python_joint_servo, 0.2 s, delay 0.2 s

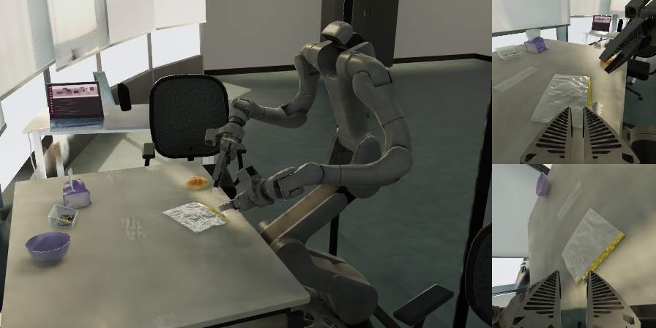R joints -83 -29 0 -128 125 -40 -58, 452 -48 113, 50 59 -63, -24 -60 -76, 51. L joints 79 42 2 -109 -16 25 -57, 470 104 73, 35 -78 -52, -90 -43 4, 20. Camera 976 1682 834, -33 -88 -34, -94 35 0
right.servo_j([-1.456, -0.509, 0.003, -2.237, 2.181, -0.691, -1.010])
right.gripper.move(0.051)
left.servo_j([1.387, 0.728, 0.030, -1.911, -0.285, 0.431, -0.998])
left.gripper.move(0.020)

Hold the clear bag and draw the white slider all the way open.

right.servo_j([-1.520, -0.507, -0.125, -2.259, 2.104, -0.507, -0.954])
right.gripper.move(0.035)
left.servo_j([1.115, 0.747, 0.253, -1.682, -0.237, 0.304, -1.124])
left.gripper.move(0.006)
